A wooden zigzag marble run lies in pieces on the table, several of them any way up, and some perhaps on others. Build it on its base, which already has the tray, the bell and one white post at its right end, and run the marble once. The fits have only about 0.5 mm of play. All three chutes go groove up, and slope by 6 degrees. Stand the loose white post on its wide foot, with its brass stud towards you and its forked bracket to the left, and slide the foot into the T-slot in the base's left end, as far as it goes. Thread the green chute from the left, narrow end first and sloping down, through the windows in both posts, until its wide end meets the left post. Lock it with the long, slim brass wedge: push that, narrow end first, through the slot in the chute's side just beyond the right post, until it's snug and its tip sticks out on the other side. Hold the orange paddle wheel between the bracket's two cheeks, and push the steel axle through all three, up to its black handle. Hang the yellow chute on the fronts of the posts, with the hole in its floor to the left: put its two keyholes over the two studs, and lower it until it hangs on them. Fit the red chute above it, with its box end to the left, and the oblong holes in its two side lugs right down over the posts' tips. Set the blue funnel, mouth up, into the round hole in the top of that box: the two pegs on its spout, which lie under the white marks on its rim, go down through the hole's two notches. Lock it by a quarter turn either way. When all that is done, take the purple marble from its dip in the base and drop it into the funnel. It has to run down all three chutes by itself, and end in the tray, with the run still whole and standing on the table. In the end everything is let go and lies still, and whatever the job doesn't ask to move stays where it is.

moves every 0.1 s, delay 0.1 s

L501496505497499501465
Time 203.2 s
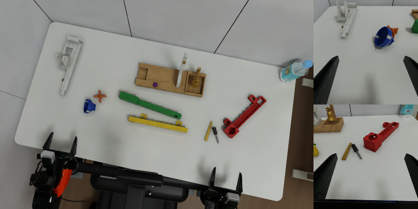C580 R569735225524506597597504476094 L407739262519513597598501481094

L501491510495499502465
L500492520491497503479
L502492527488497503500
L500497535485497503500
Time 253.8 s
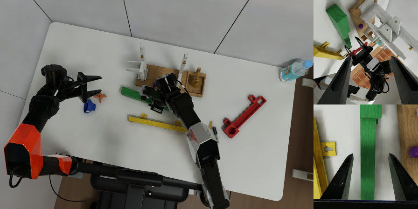C580 R495751299450585518535501594048 L447722310577555532519432571056

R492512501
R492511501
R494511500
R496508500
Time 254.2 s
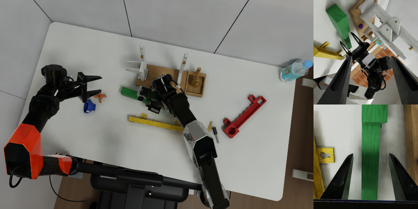C580 R492756299450585517534501594048 L447722310577555532519432571056

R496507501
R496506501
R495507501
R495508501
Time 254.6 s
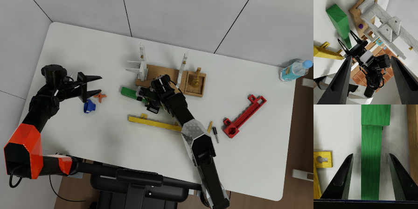C580 R491758300450585517534501594048 L447722310577555532519432571056

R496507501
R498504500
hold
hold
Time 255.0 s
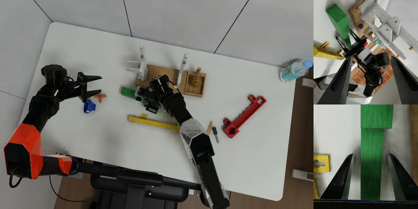C580 R490760300450585517534501594048 L447722310577555532519432571056

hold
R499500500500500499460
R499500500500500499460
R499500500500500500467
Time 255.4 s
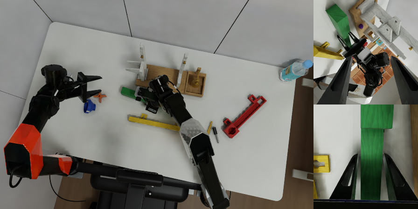C580 R490760300451585517534501594023 L447722310577555532519432571056

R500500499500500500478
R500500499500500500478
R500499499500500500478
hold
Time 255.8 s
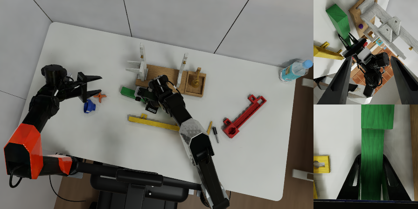C580 R490760300451585517534501594023 L447722310577555532519432571056

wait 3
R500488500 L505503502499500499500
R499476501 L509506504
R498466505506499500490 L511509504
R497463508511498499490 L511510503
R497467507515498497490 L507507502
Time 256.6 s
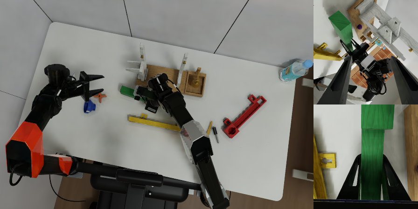C580 R490754300453586518534499594023 L449723311577554533518432571056

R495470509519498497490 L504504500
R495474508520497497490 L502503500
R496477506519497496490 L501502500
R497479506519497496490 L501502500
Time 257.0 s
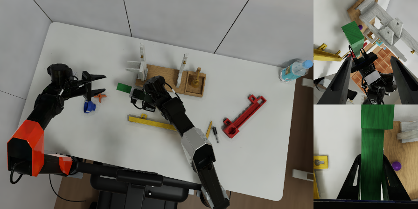C580 R489744304457582537530474592023 L450724311578554532518432571056

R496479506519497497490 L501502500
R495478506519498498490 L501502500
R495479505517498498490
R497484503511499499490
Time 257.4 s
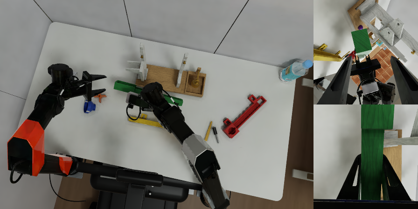C580 R487738306461572557524448582023 L451725311577555532518433572056

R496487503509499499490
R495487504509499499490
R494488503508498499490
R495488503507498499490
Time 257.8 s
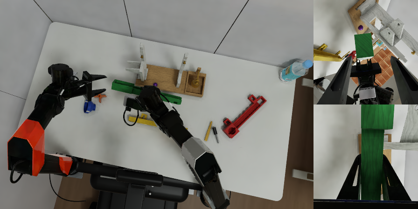C580 R485736307461568563521440577023 L451725311577555532518433572056

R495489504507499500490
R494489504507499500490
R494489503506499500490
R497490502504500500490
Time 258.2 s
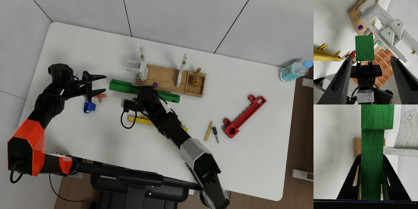C580 R483734308461564566519435574023 L451725311577555532518433572056

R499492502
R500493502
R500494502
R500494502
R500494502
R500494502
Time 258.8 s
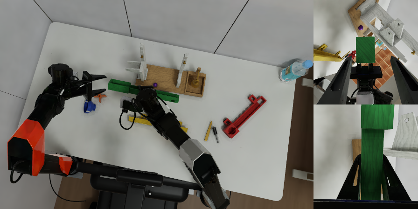C580 R483733308462563567519434573023 L451725311577555532518433572056

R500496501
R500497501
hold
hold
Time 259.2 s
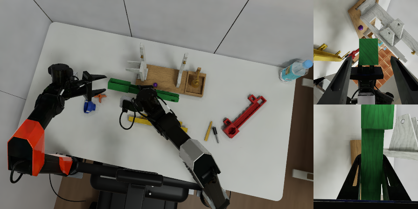C580 R483732308462562568519433572023 L451725311577555532518433572056

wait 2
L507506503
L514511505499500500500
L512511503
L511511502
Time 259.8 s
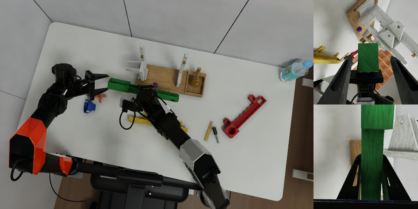C580 R483732308461562568519433572023 L453726313577555532518433572056

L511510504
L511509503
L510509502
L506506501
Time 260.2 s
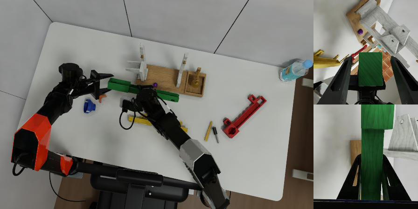C580 R483732308461562568519433572023 L458730314577555532518433572056

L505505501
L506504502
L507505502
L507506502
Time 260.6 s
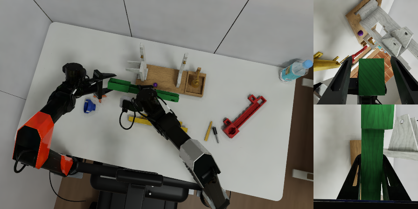C580 R483732308461562568519433572023 L460731315577555532518433572056

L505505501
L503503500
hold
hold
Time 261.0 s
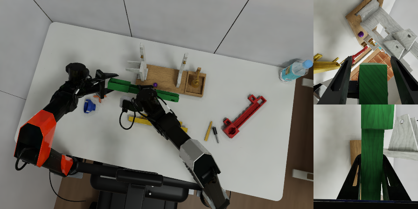C580 R483732308461562568519433572023 L461732315577555531518433572056

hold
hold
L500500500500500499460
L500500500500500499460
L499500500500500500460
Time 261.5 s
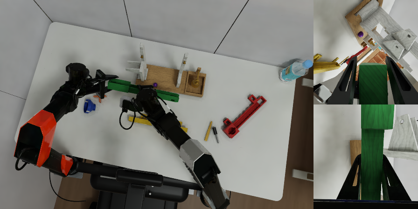C580 R483732308462562568519433572023 L461733315578555531518433572030

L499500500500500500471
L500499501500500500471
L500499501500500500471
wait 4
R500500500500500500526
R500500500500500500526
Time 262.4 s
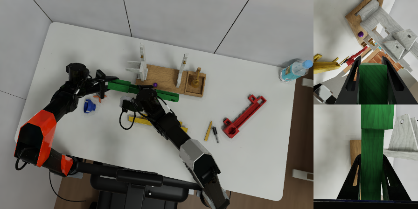C580 R483732308462562568519433572025 L461733315578555531518433572030

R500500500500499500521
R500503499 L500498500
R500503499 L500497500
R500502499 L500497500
